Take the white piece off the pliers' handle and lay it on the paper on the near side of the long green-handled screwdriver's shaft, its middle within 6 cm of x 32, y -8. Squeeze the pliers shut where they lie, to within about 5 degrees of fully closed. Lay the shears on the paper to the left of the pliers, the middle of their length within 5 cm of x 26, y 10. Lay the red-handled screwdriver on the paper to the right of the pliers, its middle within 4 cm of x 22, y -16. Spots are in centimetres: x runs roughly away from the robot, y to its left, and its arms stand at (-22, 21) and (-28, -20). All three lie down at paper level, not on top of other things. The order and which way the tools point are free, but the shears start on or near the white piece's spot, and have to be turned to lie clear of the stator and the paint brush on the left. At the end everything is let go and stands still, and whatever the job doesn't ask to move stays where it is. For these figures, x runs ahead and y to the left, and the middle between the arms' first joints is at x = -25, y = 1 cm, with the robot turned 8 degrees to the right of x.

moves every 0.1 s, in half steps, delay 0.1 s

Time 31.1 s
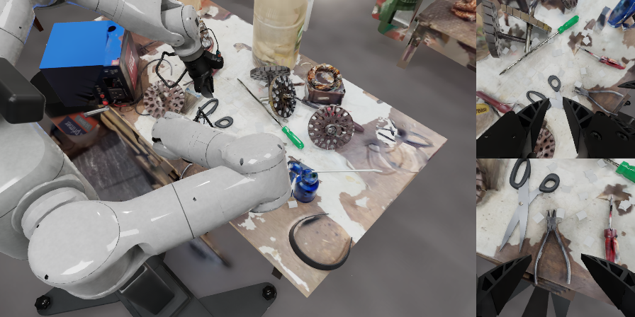C558 R468721387514594532592500460089e507620319 L477697435526597499493501400034e395591419

R488498508
R493500503
hold
hold
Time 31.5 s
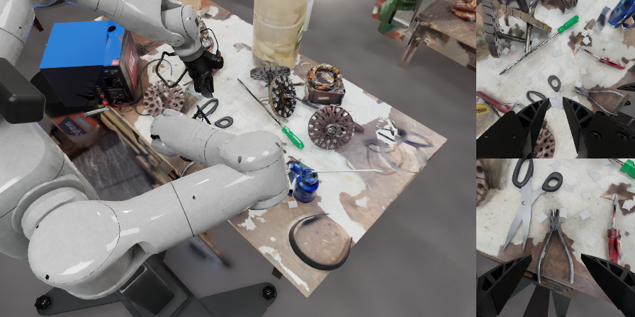C558 R467721388514594532592500461089e507621320 L477697435526597499493501400034e395591419

hold
R499520504
R501538504
R502540502
R500522502
R500518502
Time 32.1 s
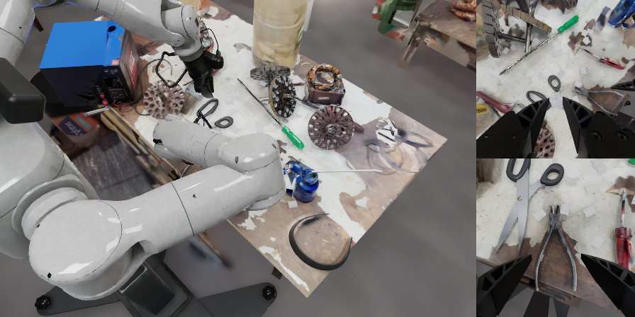C558 R467727389514594532592500460089e506624321 L477697435526597499493501400034e395591419

R501520504
R502520502
R500514502
R500512502
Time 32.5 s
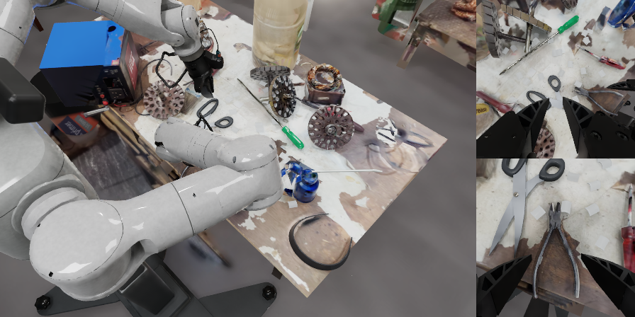C558 R467730389514594532592500460089e505626322 L477697435526597499493501400034e395591419

R500512502
R502512502
R500512502
R500512502
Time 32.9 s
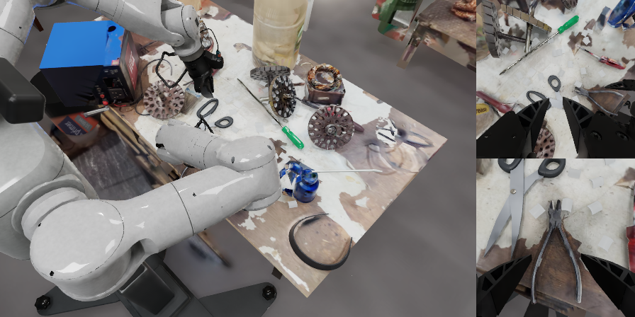C558 R467733390514594532592500460089e504627323 L477697435526597499493501400034e395591419

R500508502498500500460
R500502502498500500460
R500500500500500500460
R498500500500498500462
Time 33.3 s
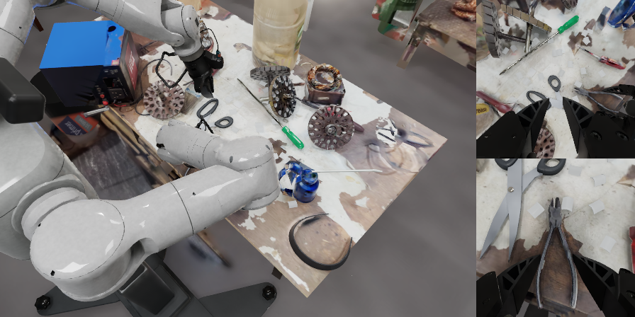C558 R467733390514594531592500460045e504628323 L477697435526597499493501400034e395591419

R500500500500500500475
R500500500500500500479
R500500500500500500479
R500500500500500500479
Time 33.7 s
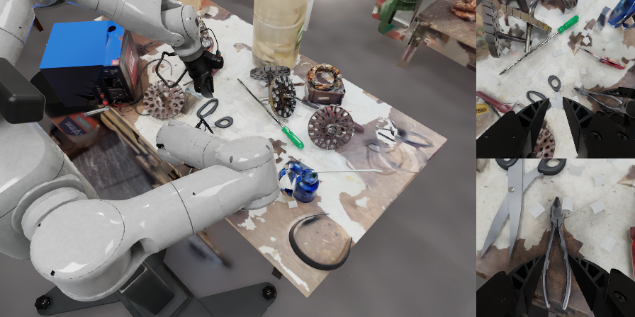C558 R467733390514594532592500461041e504628323 L477697435526597499493501400034e395591419

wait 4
R500500500500500500520
R500500500500500500520
R500500500500500500516
hold
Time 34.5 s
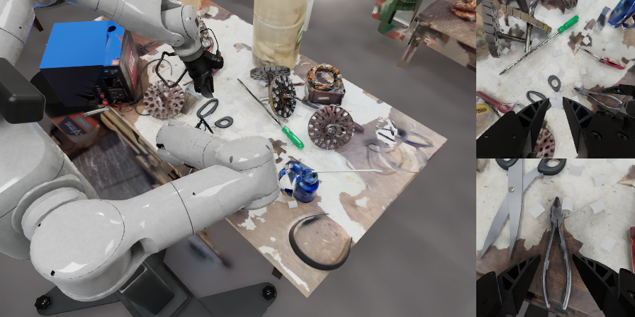C558 R467733390514594532592500461060e504627323 L477697435526597499493501400034e395591419

hold
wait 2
R498458491
R495414485
R494392491
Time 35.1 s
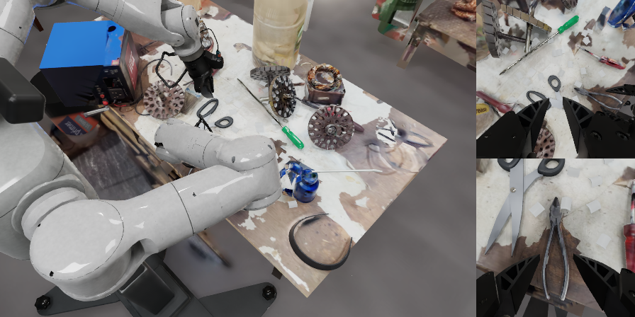C558 R467726388514594531592499460060e505624321 L477697435526597499493501400034e395591419

R492394488
R495436493
R500478502
hold
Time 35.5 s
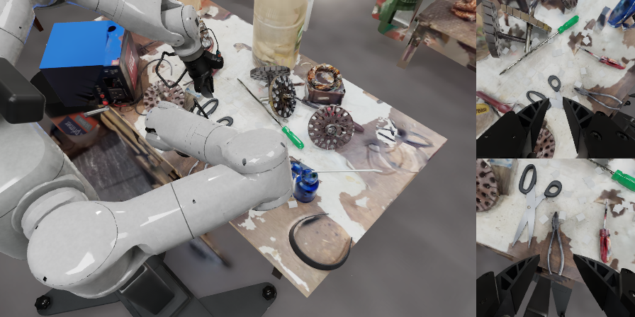C558 R466712386514594532592500461060e508616318 L477697435526597499493501400034e395591419

hold
hold
hold
hold
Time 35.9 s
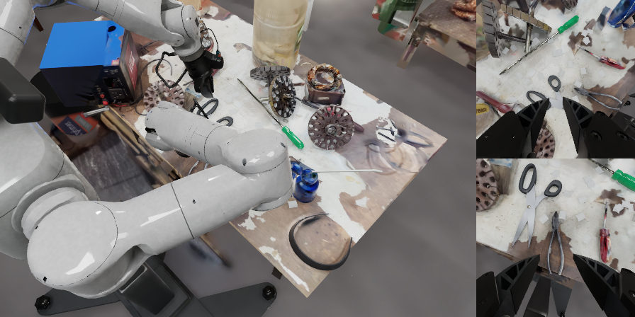C558 R466712386514594531592500461060e508616318 L477697435526597499493501400034e395591419

hold
hold
hold
hold
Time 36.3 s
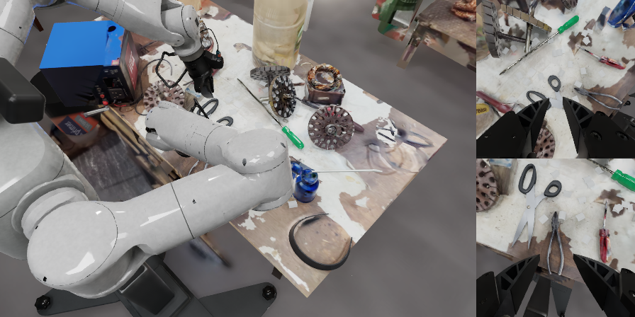C558 R466712386514594531592500461060e508616318 L477697435526597499493501400034e395591419

hold
hold
hold
hold
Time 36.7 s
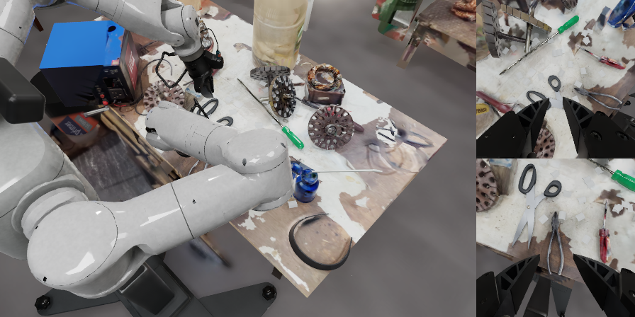C558 R466712386514594531592500461060e508616318 L477697435526597499493501400034e395591419

done
